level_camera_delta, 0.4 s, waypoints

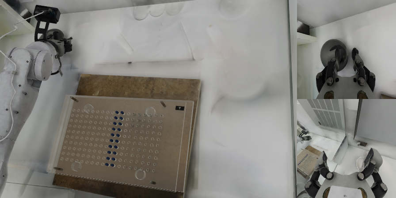R 282 297 276, -27 32 91, 96 3 27, 120. L -520 731 536, -10 68 73, 94 30 -15, 31. Camera 759, -27 89 36, 96 29 0

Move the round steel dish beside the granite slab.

L500502499500500500469
